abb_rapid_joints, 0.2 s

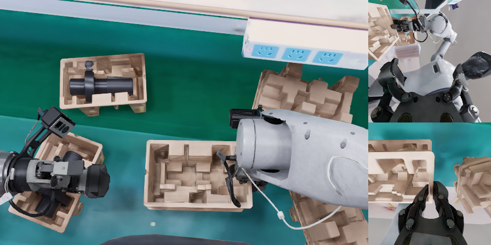R joints 43 -72 -51 -108 74 41 33, 347 -115 216, -3 -1 -100, 11 -99 1, 10. L joints 140 11 -110 -115 -85 -44 -54, 288 157 389, 10 -99 10, 0 10 99, 120. Camera 186 2 1042, 31 4 -95, 12 -99 0
T_ROB_R: MoveAbsJ [43.2,-72.0,-50.8,-107.7,74.4,41.3,32.5], vmax, fine, tool0;
T_ROB_R: g_MoveTo 9.6;
T_ROB_L: MoveAbsJ [139.6,10.7,-109.7,-114.7,-84.9,-43.8,-53.6], vmax, fine, tool0;
T_ROB_L: g_MoveTo 120.2;

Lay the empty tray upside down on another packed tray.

T_ROB_R: MoveAbsJ [46.3,-69.4,-50.2,-109.4,75.6,41.1,33.6], vmax, fine, tool0;
T_ROB_R: g_MoveTo 3.0;
T_ROB_L: MoveAbsJ [137.7,6.7,-109.2,-115.7,-81.8,-44.0,-52.3], vmax, fine, tool0;
T_ROB_L: g_MoveTo 120.6;
